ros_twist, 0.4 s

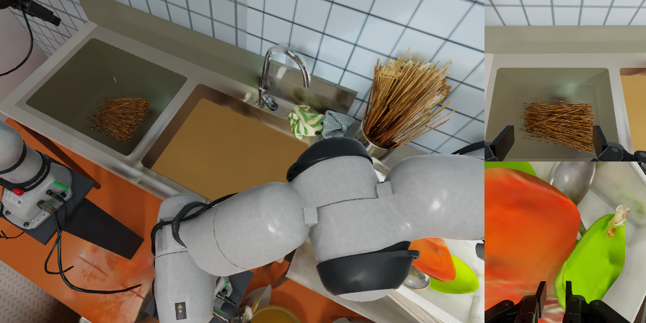R 342 -746 462, -20 56 -81, -25 77 59, 26. L 348 360 651, 48 -2 -88, -1 -100 2, 90. Camera -29 -447 1208, 39 21 -90, 47 -88 0

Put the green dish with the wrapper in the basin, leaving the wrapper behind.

right_twist: {linear: {x: -0.005, y: 0.011, z: -0.016}, angular: {x: -0.01, y: 0.01, z: 0.01}}
right_gripper: {position: 0.026}
left_twist: {linear: {x: 0.000, y: 0.000, z: 0.000}, angular: {x: 0.00, y: 0.00, z: 0.00}}
left_gripper: {position: 0.090}
